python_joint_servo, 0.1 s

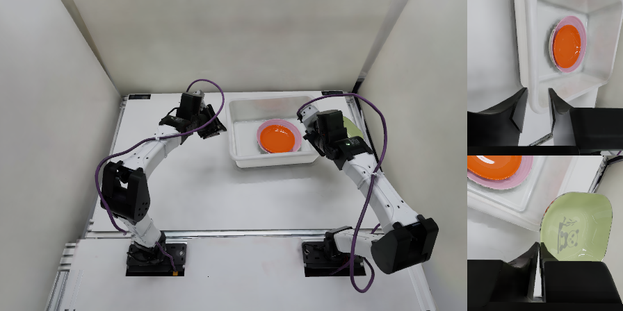R joints 16 70 65 -41 15 -29, 322 -274 225, 71 -7 -70, 42 -75 51, 3. L joints -21 97 79 -25 12 -43, 405 83 193, 59 -46 -66, 6 -79 61, 28. Camera -178 31 967, 52 0 -85, -1 -100 -1
right.servo_j([0.279, 1.219, 1.126, -0.723, 0.266, -0.504])
right.gripper.move(0.003)
left.servo_j([-0.375, 1.696, 1.378, -0.439, 0.215, -0.749])
left.gripper.move(0.028)

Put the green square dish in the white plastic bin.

right.servo_j([0.366, 1.367, 1.247, -0.748, 0.365, -0.393])
right.gripper.move(0.000)
